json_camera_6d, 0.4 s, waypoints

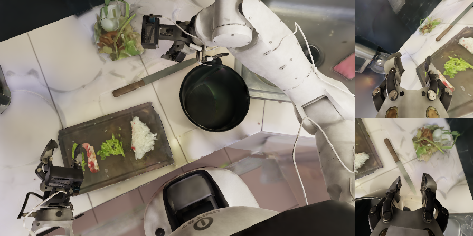R -34 -195 692, -60 2 80, 5 -100 6, 51. L -284 71 632, -1 -93 36, 80 21 57, 56. Camera 786, 0 -19 -98
{"right": {"position": [-0.034, -0.195, 0.692], "rotation": [-0.796, -0.075, -0.600, 0.049, -0.997, 0.060], "gripper": 0.051}, "left": {"position": [-0.284, 0.071, 0.632], "rotation": [0.606, -0.294, -0.739, 0.795, 0.211, 0.568], "gripper": 0.056}}

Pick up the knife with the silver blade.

{"right": {"position": [-0.138, -0.120, 0.762], "rotation": [-0.801, 0.287, -0.525, -0.392, -0.914, 0.099], "gripper": 0.050}, "left": {"position": [-0.250, 0.142, 0.651], "rotation": [0.846, 0.031, -0.533, 0.501, 0.300, 0.812], "gripper": 0.056}}
